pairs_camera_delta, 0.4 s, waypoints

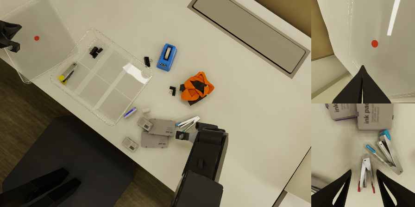R 156 127 805, -14 9 99, 16 -98 11, 60. L -516 -289 820, 42 -47 78, -43 65 63, 0. Camera 832, 0 -12 -99

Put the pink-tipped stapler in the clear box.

R: rotation rx=-0.2 ry=-0.2 rz=+0.2 grip=-39 | L: position x=+0 y=+0 z=+1 rotation rx=-0.1 ry=+0.1 rz=-0.1
